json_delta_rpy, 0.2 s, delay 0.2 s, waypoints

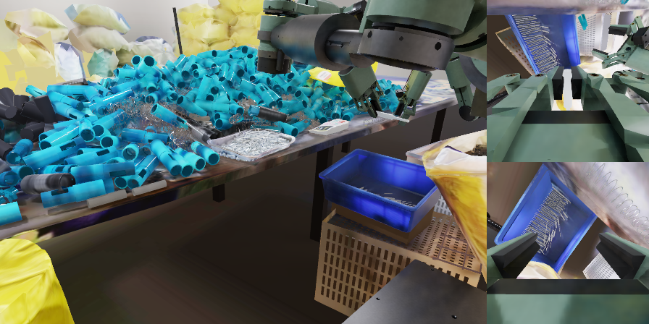R 414 -457 38, 28 0 -96, 59 -79 18, 75. L 402 -250 104, -15 -62 -77, -19 -75 63, 10. Camera -139 767 329, 71 -61 -35, -65 -76 0

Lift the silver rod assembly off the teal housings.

{"right": {"position": {"x": 0.0, "y": -0.1, "z": -0.1}}, "left": {"position": {"x": -7.5, "y": -6.5, "z": -1.7}, "rotation": {"roll": -0.3, "pitch": 0.4, "yaw": 0.5}, "grip": 0.00}}
